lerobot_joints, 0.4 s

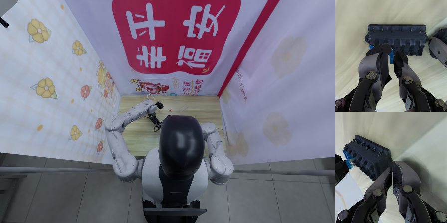R joints -22 -84 -22 -81 93 6 -44, 402 134 14, 57 42 -71, -55 -44 -71, 0. L joints 11 -59 5 -75 13 -2 -69, 456 179 59, 2 0 -100, -75 -67 -1, 4. Camera -7 28 1303, 38 1 -92, 1 -100 -1
{"right_j1.pos": -22.1, "right_j2.pos": -83.5, "right_j3.pos": -22.3, "right_j4.pos": -80.6, "right_j5.pos": 93.0, "right_j6.pos": 5.8, "right_j7.pos": -44.5, "right_grip.pos": 0, "left_j1.pos": 11.1, "left_j2.pos": -59.2, "left_j3.pos": 5.1, "left_j4.pos": -75.0, "left_j5.pos": 13.1, "left_j6.pos": -2.3, "left_j7.pos": -69.2, "left_grip.pos": 3}

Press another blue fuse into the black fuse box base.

{"right_j1.pos": -22.9, "right_j2.pos": -83.4, "right_j3.pos": -22.7, "right_j4.pos": -80.4, "right_j5.pos": 92.5, "right_j6.pos": 5.2, "right_j7.pos": -44.1, "right_grip.pos": 0, "left_j1.pos": 11.2, "left_j2.pos": -59.7, "left_j3.pos": 5.4, "left_j4.pos": -74.5, "left_j5.pos": 13.2, "left_j6.pos": -2.5, "left_j7.pos": -68.9, "left_grip.pos": 0}
